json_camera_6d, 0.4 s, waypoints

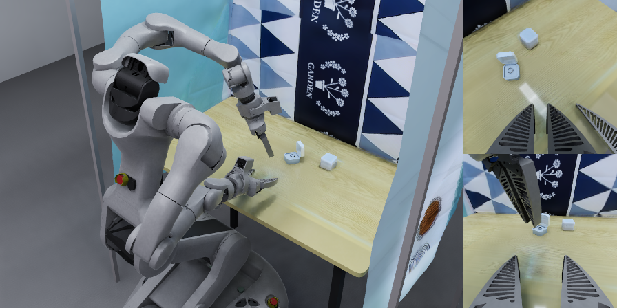R 116 81 1971, 51 -11 85, 83 32 -46, 85. L 138 -10 1996, 34 74 58, 16 56 -81, 23. Base. Camera 1239, 0 -83 -56
{"right": {"position": [0.116, 0.081, 1.971], "rotation": [0.220, -0.942, -0.254, 0.831, 0.317, -0.458], "gripper": 0.085}, "left": {"position": [0.138, -0.010, 1.996], "rotation": [0.924, -0.376, -0.070, 0.164, 0.557, -0.814], "gripper": 0.023}, "base": [0.000, 0.000, 0.000]}

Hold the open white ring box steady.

{"right": {"position": [0.115, 0.081, 1.971], "rotation": [0.221, -0.942, -0.252, 0.831, 0.318, -0.457], "gripper": 0.085}, "left": {"position": [0.138, -0.010, 1.996], "rotation": [0.924, -0.375, -0.071, 0.164, 0.557, -0.814], "gripper": 0.022}, "base": [0.019, 0.003, 0.000]}
